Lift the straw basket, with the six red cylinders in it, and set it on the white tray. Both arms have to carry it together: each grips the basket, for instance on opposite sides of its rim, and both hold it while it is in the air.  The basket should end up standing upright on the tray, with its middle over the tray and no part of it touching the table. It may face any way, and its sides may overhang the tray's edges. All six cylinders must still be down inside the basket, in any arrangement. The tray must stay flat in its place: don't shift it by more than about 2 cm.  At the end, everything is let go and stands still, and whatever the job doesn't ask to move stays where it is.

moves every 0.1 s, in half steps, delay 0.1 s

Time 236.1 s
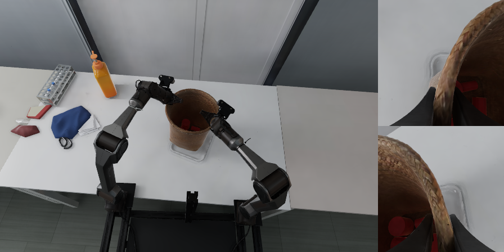C560 R537713381507578563584530454016 L487712405540584537587477457017

R520458502512502497490 L519470507510498493490
R518458503512502497490 L514470505508498493490
R518458503512502499490 L514470505508498493490
R518458503512502499490 L514468505507498491490
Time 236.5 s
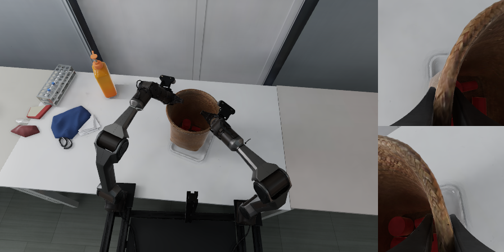C560 R538713381508577563583530453016 L488713406541584537587477456017

R518456503512500497490 L514468505508496493490
R514460505510500499490 L510472505508496493490
R508468503508500499490 L506480504506496496490
R502478504 L498488504
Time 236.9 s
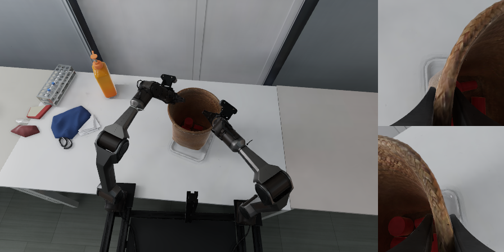C560 R540710380509575565584529454016 L491710406543582539586476456017

R498486504 L496492504
R496490502 L494496504
R496492502 L494500504
R496494502 L494502504
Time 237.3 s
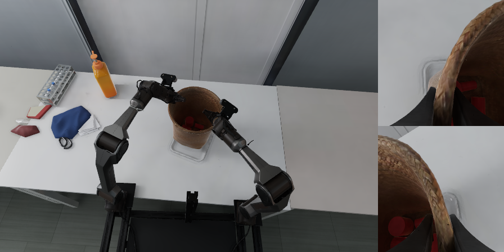C560 R540709381510575566584529455016 L491709406543581540586475456017

R496496502 L496502504
R496498500 L496502504
R496498500 L496504502
L496504502
L496502502
L496502502
L496502502
L498502502
L498502502
L498502502
R498506502498500502490 L498512502498500498490
R498512502 L498522504
R500518504494500498490 L500534504494500496490
R502522504492502497490 L502542506492500495490
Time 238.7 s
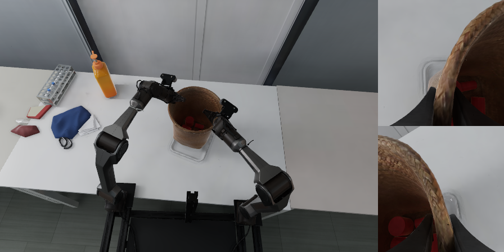C560 R540709381510575566584529455016 L491709406544581539586475456017

R504520502494502496490 L502536506494500494490
R504522502494502498490 L504538504494500496490
R504522500 L506536502494500496490
R506524500 L506536502
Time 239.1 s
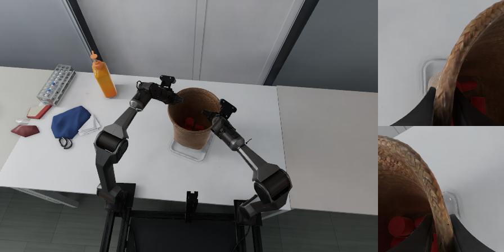C560 R540711382511576565585527455016 L490712406545581538586473457017

R506526498 L506538502
R506528498 L504538502
R506530500 L504536504
R506526500 L504534504
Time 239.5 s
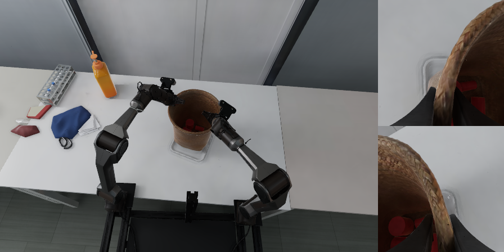C560 R540713381511576564585526455016 L491715406545581537586472458017

R506520500 L504528504
R506514500 L504524504
R506512500498502500540 L504520502498502498540
R504510500498502500540 L504520502498502498540
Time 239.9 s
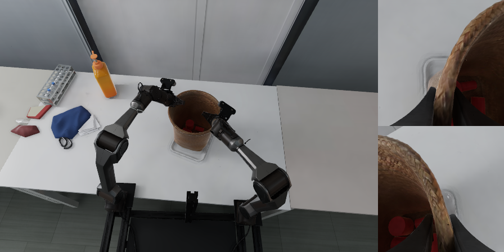C560 R540715381511576564585526454020 L490717406545581538586472458021

R504510500498500498536 L506520500496504500535
R500510500498496496517 L515522483494510500514
R500510498498494496500 L518520475492512503500
R500508498498494496500 L516514477494510500500
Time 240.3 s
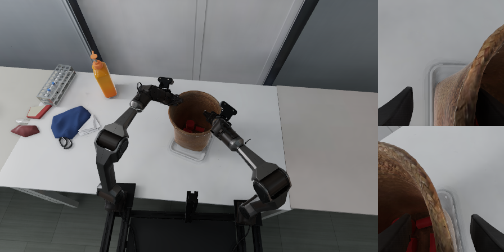C560 R541715381512577563583527451060 L488718409544580541588472461059

R498508498498496496500 L515508481494508500500
R496504500 L511506485494506500500
R496504500 L507504489
R496504500 L504500496
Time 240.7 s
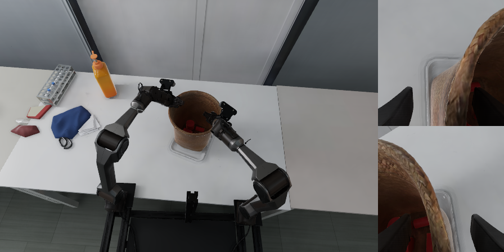C560 R542716381512577563584526452060 L490720407545581537586471459059

R496504500 L502496502
R496504500 L502496502
R498504500 L502496500
L500496502
L500496502
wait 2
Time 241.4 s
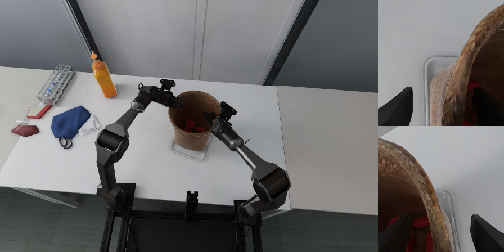C560 R541716381512577563584526452060 L490719407545581537586471458059

hold
R500482498500500500520 L498484498500500500521
R500466496500500500520 L498466498500500500521
R499440486500500500511 L491444491500500500510
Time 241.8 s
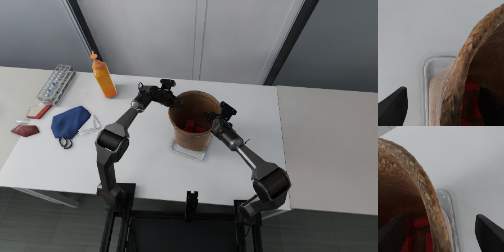C560 R541715381512577562584525453078 L491717407546581536586471458079

R498418478 L483428485
R497408462 L470422476
R496408452 L463414469
R496424452 L459426469
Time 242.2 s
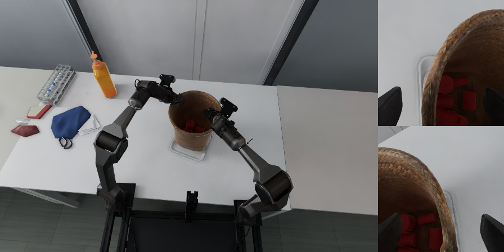C560 R540704377513577563585524453080 L490707403547581535585470457079

R497436456 L462440473
R498458472 L471464484
R501474482 L479480494
R501484490 L484490501
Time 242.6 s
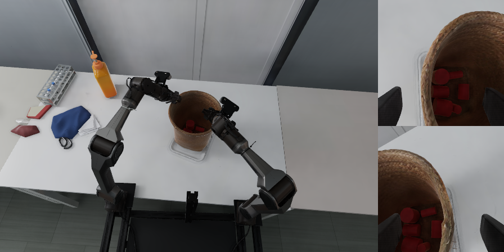C560 R539697373513577562585524453080 L487700400547581535585470457079

R504484494 L486492503
R504484494 L486492503
R504484494 L486492503
R502486496 L488492503
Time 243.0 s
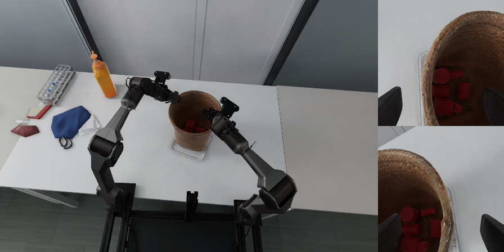C560 R539697372513577562585524453080 L486699400546581536585470457079

R502492498 L492496503
hold
hold
hold
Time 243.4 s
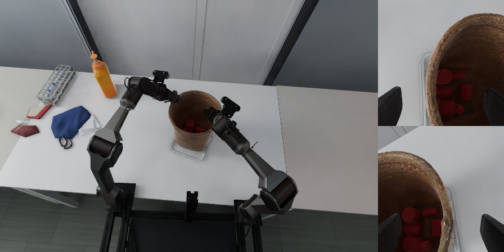C560 R539696372512577563584525453080 L485699400545581537586471458079

hold
hold
hold
hold
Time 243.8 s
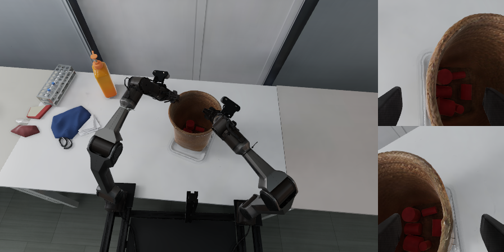C560 R539696372512577563584525453080 L485699400545581537586471458079

hold
hold
hold
hold
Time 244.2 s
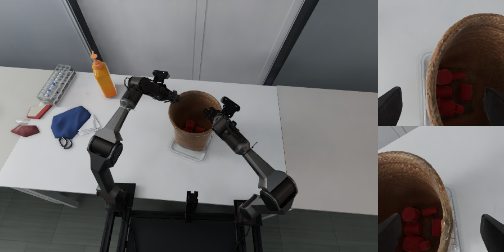C560 R539696372512577563584525453080 L485699400545581537586471458079

hold
hold
hold
hold
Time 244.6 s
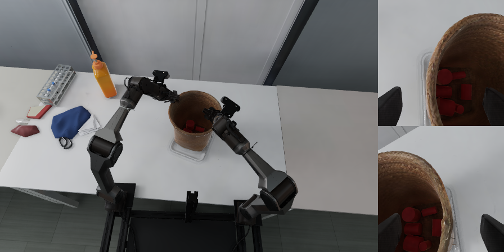C560 R539696372512577563584525453080 L485699400545581537586471458079

done
